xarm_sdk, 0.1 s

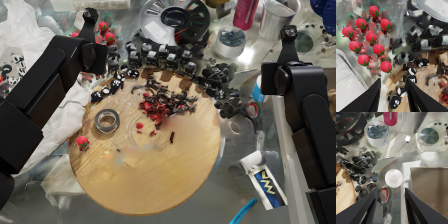R 602 -166 141, 64 6 -77, 8 -100 -1, 41. L 653 252 103, 53 -10 -84, -17 -99 1, 38. Camera 100 48 820, 50 3 -86, 5 -100 0
right.set_servo_cartesian([602.4, -166.4, 140.8, -179.4, -39.9, 4.4])
right.set_gripper_position(352)
left.set_servo_cartesian([652.9, 252.0, 102.6, 179.1, -32.5, -9.4])
left.set_gripper_position(324)

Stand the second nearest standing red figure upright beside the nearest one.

right.set_gripper_position(356)
left.set_servo_cartesian([674.2, 265.7, 82.4, 180.0, -31.7, -8.2])
left.set_gripper_position(318)
